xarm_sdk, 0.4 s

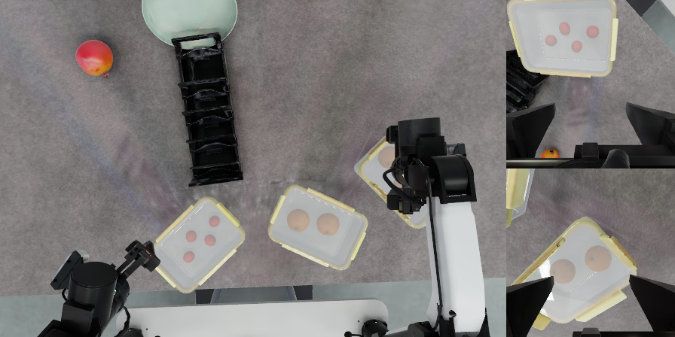R 411 -310 122, 2 -17 -98, 100 0 2, 92. L 248 223 176, 23 -7 -97, -65 73 -21, 92. Camera 447 -16 856, -4 0 -100, -3 -100 0
right.set_servo_cartesian([410.5, -309.9, 121.5, 179.0, 9.9, 90.0])
right.set_gripper_position(843)
left.set_servo_cartesian([248.2, 222.6, 175.8, -168.0, 7.2, -136.9])
left.set_gripper_position(847)

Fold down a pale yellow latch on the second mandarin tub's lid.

right.set_servo_cartesian([410.2, -307.1, 120.6, 179.1, 9.2, 90.2])
right.set_gripper_position(847)
left.set_servo_cartesian([248.2, 222.7, 175.9, -168.1, 7.2, -137.0])
left.set_gripper_position(848)
